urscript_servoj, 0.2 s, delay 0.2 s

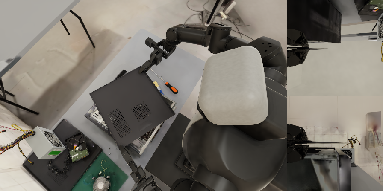R joints -43 -41 48 -52 -87 67 66, 444 -149 196, 14 99 0, 0 0 -100, 3. L joints 59 21 12 -123 105 15 -30, 283 239 197, 94 -33 0, 0 0 100, 3. Camera 179 203 985, 20 -29 -93, -82 -57 0
servoj([-0.7442, -0.7240, 0.8405, -0.9027, -1.5105, 1.1673, 1.1515]) # right
rq_move(246) # right
servoj([1.0310, 0.3673, 0.2085, -2.1465, 1.8349, 0.2583, -0.5202]) # left
rq_move(247) # left

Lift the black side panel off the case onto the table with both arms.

servoj([-0.6959, -0.7960, 0.7983, -0.9782, -1.5764, 1.1735, 1.1069]) # right
rq_move(255) # right
servoj([1.0251, 0.3770, 0.2015, -2.1859, 1.8306, 0.2632, -0.4884]) # left
rq_move(255) # left
